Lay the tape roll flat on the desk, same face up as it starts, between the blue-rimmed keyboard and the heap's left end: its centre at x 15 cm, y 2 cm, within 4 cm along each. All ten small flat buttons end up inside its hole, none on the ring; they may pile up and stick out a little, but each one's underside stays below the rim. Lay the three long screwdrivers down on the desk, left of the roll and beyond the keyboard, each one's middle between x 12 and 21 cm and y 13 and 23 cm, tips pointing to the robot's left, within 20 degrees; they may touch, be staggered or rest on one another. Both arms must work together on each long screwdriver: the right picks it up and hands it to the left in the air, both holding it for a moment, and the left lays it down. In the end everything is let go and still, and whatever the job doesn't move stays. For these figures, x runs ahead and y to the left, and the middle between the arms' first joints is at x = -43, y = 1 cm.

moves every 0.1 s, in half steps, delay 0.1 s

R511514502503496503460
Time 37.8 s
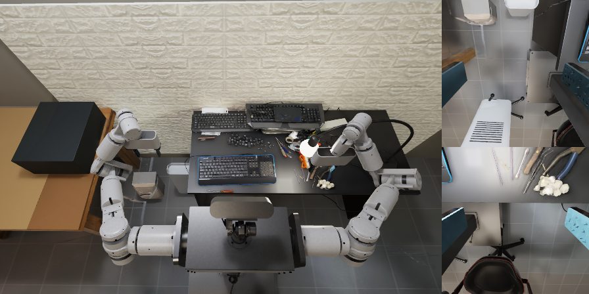C561 R616765364499600498600501501094e662725334 L406754384499600500600501499094e369719352

R524528505506492509460
R537554512512486516460e578500414
R547574521517480521464e591498382
R537582539525480519478
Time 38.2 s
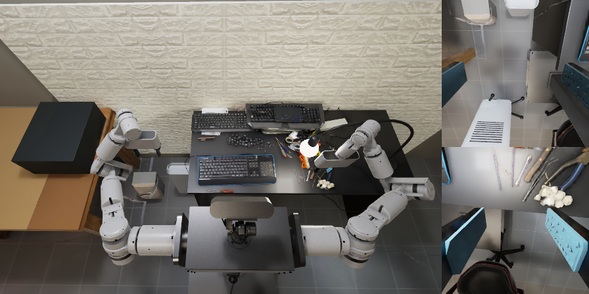C561 R622776367487599505598512513043e672727322 L406754384499600500600501499094e369719352

R520590557533478520491
R497580572540480514500
R474568581543486509500
R452552584544488503500
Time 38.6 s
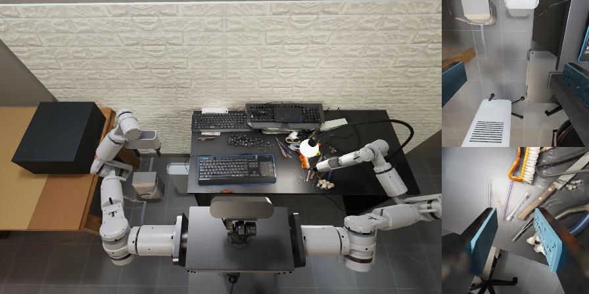C561 R621793382473592529594517531034e679731306 L406754384499600500600501499094e369719352

R443542588543490501500
R435534590543492501500e473552506
R434532584541494499500e465556508
R427526581541496499500
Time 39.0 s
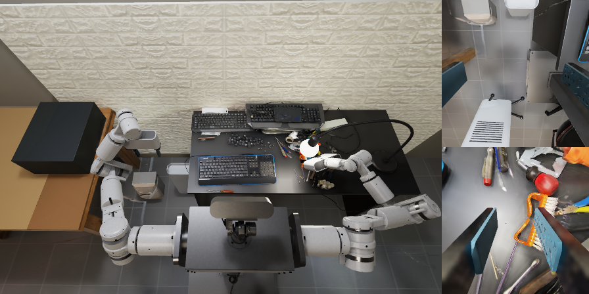C561 R608801402471578556592506539034e673744304 L406754384499600500600501499094e369719352

R422526576541500501500
R426518546529512502500
R432508519520522506500
R455510510511516504500
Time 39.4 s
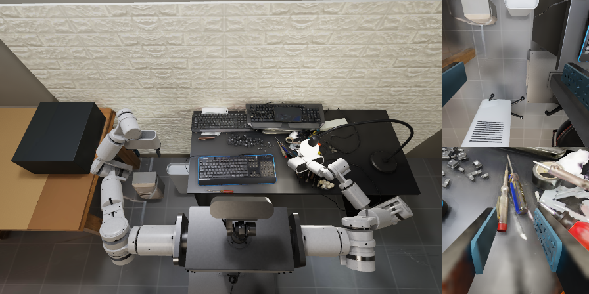C561 R592806412475563573595500532034e662759304 L406754384499600500600501499094e369719352

R479522507504506501500e473524500
R493512506e495502503
hold
R501494504
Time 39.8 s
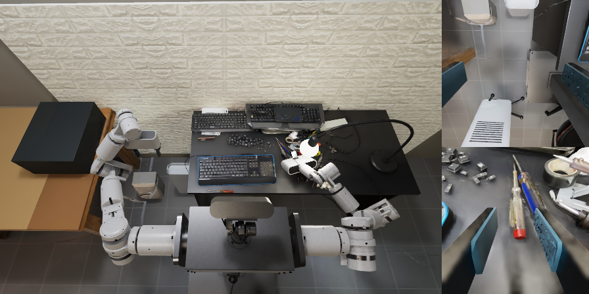C561 R590810412477563575596501528034e656765304 L406754384499600500600501499094e369719352

R503494503
R502496502
R502496502
R500496502
R500496502
R502496502
R502496502
R502496502
R500496502
R500496502
R500496502
R502496502
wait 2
R501508506500496500493
R500518510500492500493
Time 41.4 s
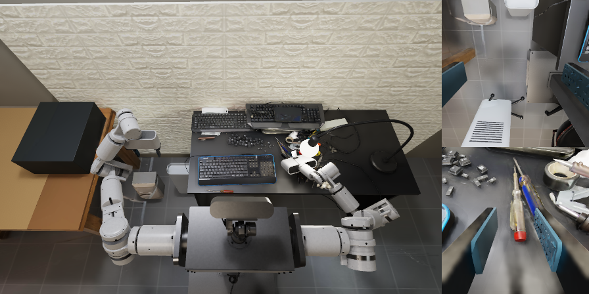C561 R590809413476562575596501530030e656765304 L406754384499600500600501499094e368718352

R500524510500494500500 Le476474493
R498524509 Le471468490
R499522506
R499520504
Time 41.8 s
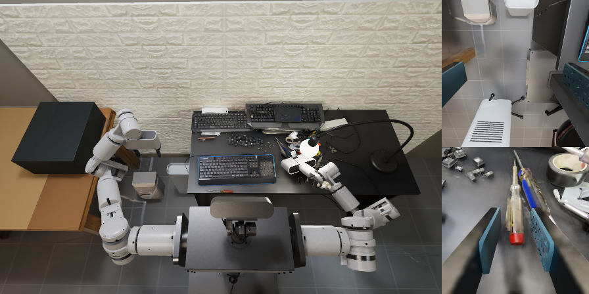C561 R590814415474562574595501532027e656765304 L406754383499600500600501499094e365715351

R498510502502498500473
R498500502502498500473e505492505 Le491490498
R500498502500500498484e506492507 Le491490498
R502500500500500498488
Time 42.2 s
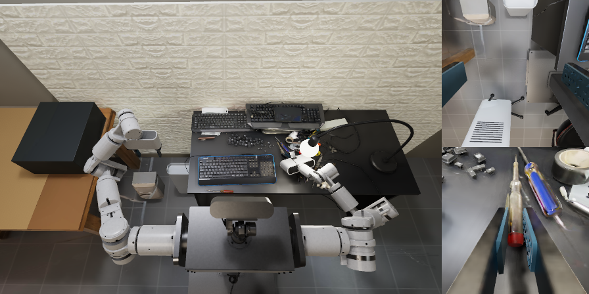C561 R589815416474562574594501533012e656765304 L407754384500600500600500498094e365714351

R502498500500500500488
R502498502500500500488
hold
hold
R501482496 L519506504500494498460
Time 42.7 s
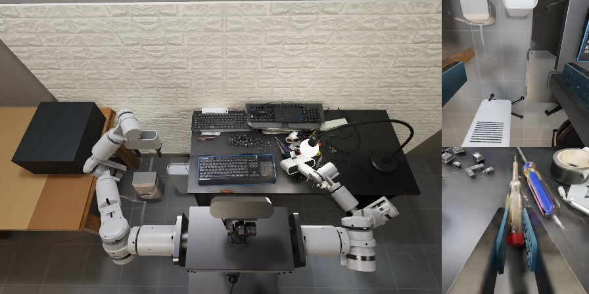C561 R589815415474562574594501533012e656764305 L407754383500600500600500498094e366714351

R502464491 L538510506499488494460
R479454486504494501490 L566518510498482490460
R453448483509490502490 L587524516497474488470
R421460484511486504490 L602528517497472486483
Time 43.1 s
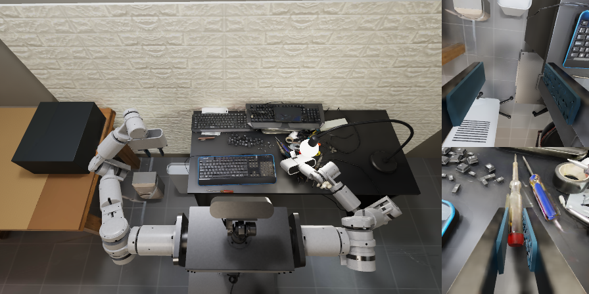C561 R585807412471560575593500536012e656764305 L419758386506600499599494514044e371717354

R395474486511480506490 L610530519497470484500
R389480487514478507490e468518515 L612532519497468484500
R387478487514480507490 L612532519497468484500
R388478485513480505490 L612532519497468484500
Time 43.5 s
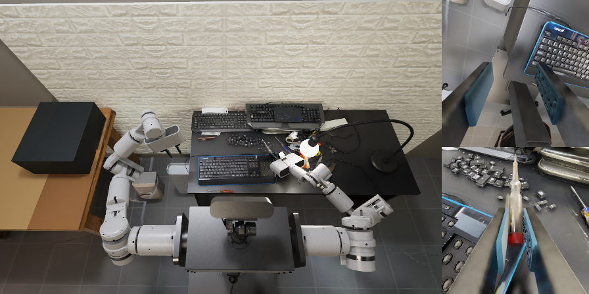C561 R562802409457551575587501549012e650767308 L443764390518598499591484538041e384723358

R386478483511478506490 L612530519497468484500
R388478483509478504490 L612530517497470484500
R390476481507478505490 L612532517497470484500e576544500
R391474478502476502490 L609532520497468486500e575544496
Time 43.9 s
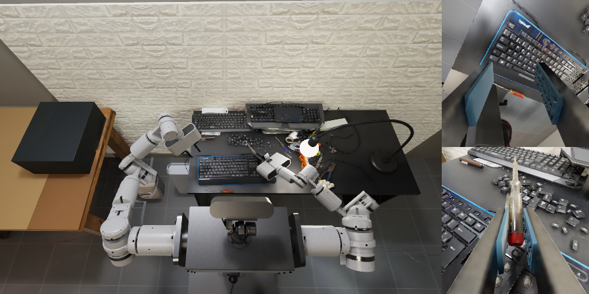C561 R538798406444544570578499563012e640769314 L466771394529596503576475560041e397730359

R391474476502476500490e459482558 L609530520497468486500
R391470476499474496490 L595526514497474486500
R394470474494474493490 L578520512497480488500
R411472474493476495490 L557514508498484492500
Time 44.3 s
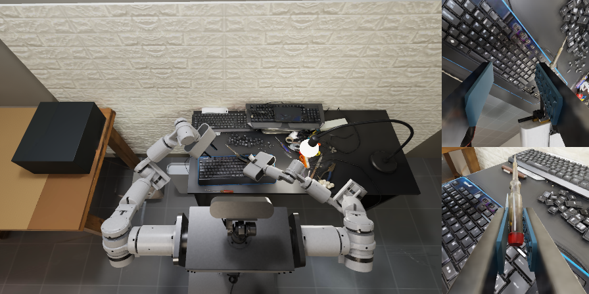C561 R515792400433547557564499577012e631765326 L486776398538592507559470575041e409737358

R423476476492478493490 L544512507501488494500
R447482483492486493490 L523506503502494498500
R463484488495490497490 L506502501
R480492494
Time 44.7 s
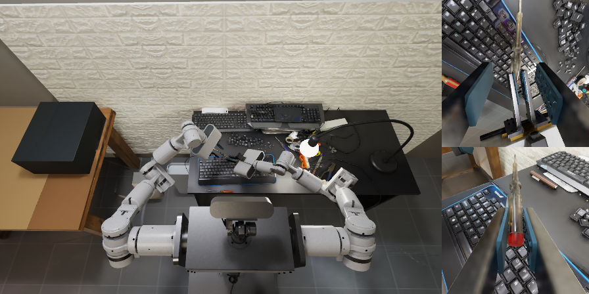C561 R503789396429553546555501584012e623760335 L492778399540591510554468578041e413739357

R494496499
hold
hold
L506518501
L513534501
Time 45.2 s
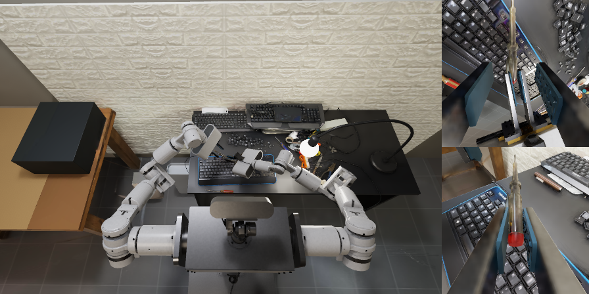C561 R502789396428553546554501584012e622759336 L492779399539591510554468578041e414740356

L515540501
L517540503
L515536503
L513528501
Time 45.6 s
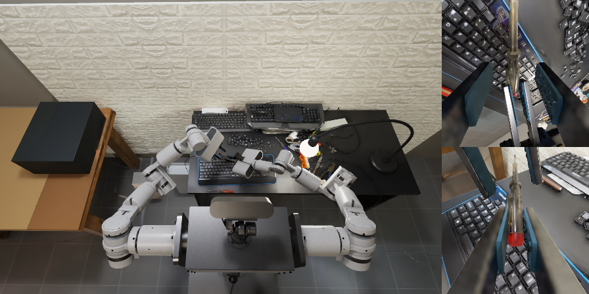C561 R502789396428553546554501584012e622759336 L496787400539591510554469578041e415743355

L506516501500500500460
L502504500500500500460e495494503
L500500500500500500471e493492506
L500500500500502500484
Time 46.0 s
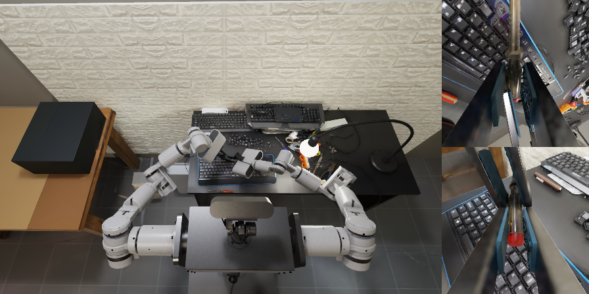C561 R502789396428553545554501584012e622759336 L498789399540591509554468578013e416743355

L500500500500500500488
L500500500500500500488
L500500500500500500488
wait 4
R500500500500500500522
R500500500500500500522
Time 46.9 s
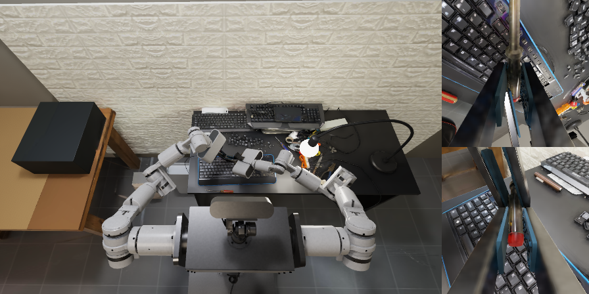C561 R502789396428553546554501584017e622759336 L498789399540591509554469578013e416743355

R500500500500500500517
hold
hold
hold
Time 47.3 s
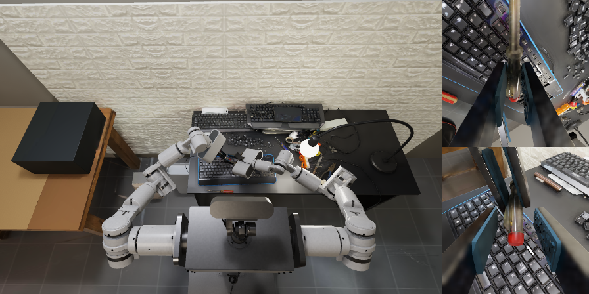C561 R502789396428553546554501584034e624759335 L498789399540591509554469578013e415743355

hold
R516502488 L493506514498494498490
R534504478 L484512528498486498490
R564514476500504500494 L470520551497476497490
R591524474502508502494 L460528570495466495490
R609536491505516505500 L452532582494460493490
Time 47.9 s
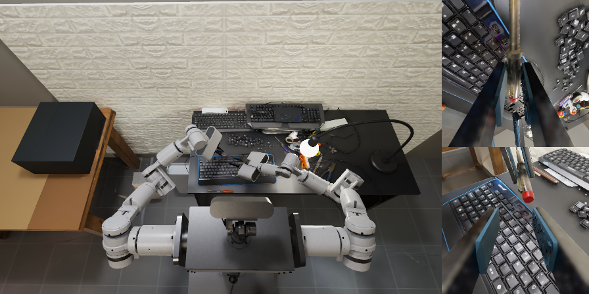C561 R514791390429552548556500583028e634760329 L491793410540591514539470587013e414743355

R612544509506520507500 L449534589494458493490
R618542516502520502500e581492440 L449538589494458493490
R615534520498518500500 L452540582494460493490
R616526528497518497500 L464546561495472497490
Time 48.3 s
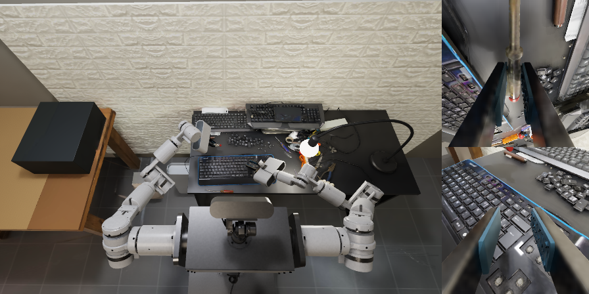C561 R538799394435548559567500574028e651760317 L480802429539589522508473596013e413743355

R615520531495518495500 L477554538498486498490
R618514536491516494500 L488548521
R619512538488516492500 L494540509
R615508541488514490500 L499530504e498496502
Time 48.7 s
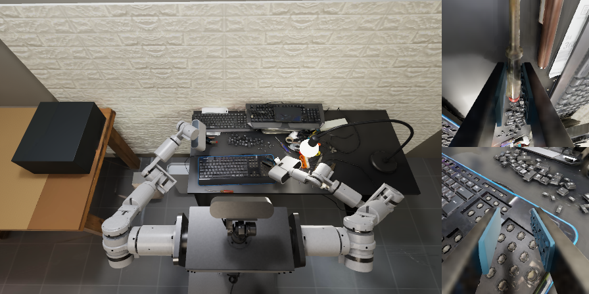C561 R563802401445555563576502565028e664751313 L476811435538589524502473596013e414742355

R613506541487514488500 L500522500e497496503
R613504541488516490500 L500512498500500500514
R611504540488514490500 L500504500500500500511
R597510541490512490500e516458509 L500500500500500500508
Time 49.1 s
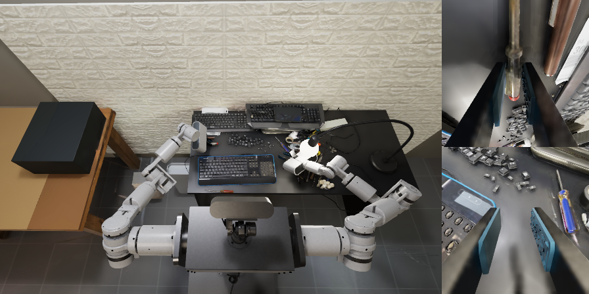C561 R588804410457565562583501556028e670740314 L477814435539589524502474596024e414742355

R578514541490510492500
R536518533495506497500 L500484500
R501520524 L500466500
R494514511 L500448500
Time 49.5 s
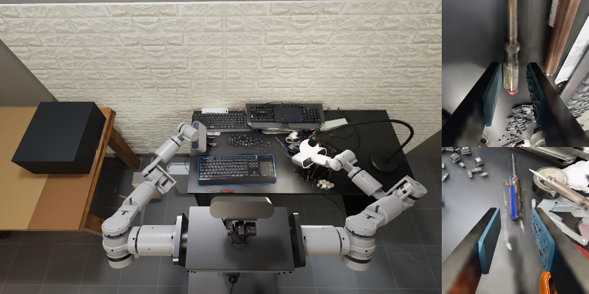C561 R598808417462569562585500552028e671737316 L477811435539589524501474596024e413741356

L498436500
L498450500
L500464502e490478510
L500482502e493484508
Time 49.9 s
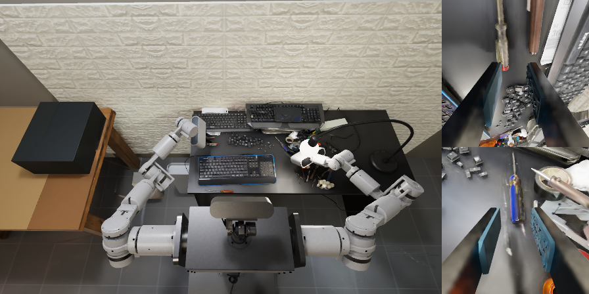C561 R597808418462569562585500552028e670738317 L477801434538589523502474597024e412738357

L498494500
hold
hold
hold
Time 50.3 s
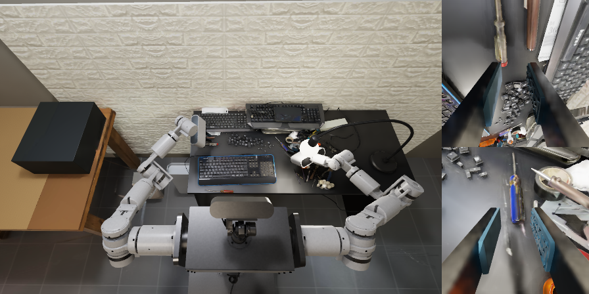C561 R597808418462569562585500552028e670738317 L477799435539589524502473596024e411737358

R496510511500494500500
R492520522500488500500
R487522523498494500500
R486522519
R487520517
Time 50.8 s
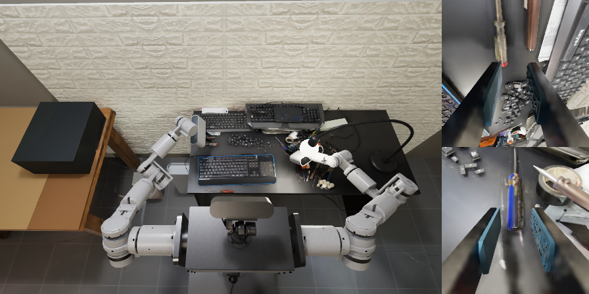C561 R595813422459570559583500556028e666740320 L477799435539589524502473596024e411737358

R487520517
R491512508500498502472
R496502501500500502472
R500500500500502500483
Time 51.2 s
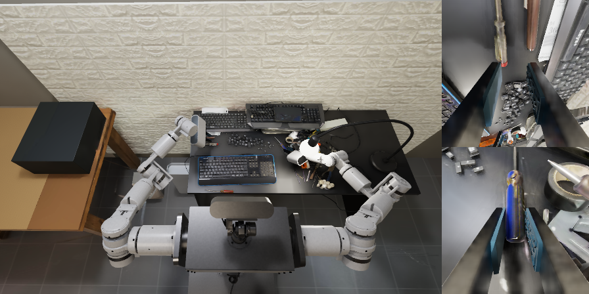C561 R593816424459569559582501557017e664743322 L477799435539589524502473596024e411737358

R500500500500500498484
R500500500500500500484
hold
hold
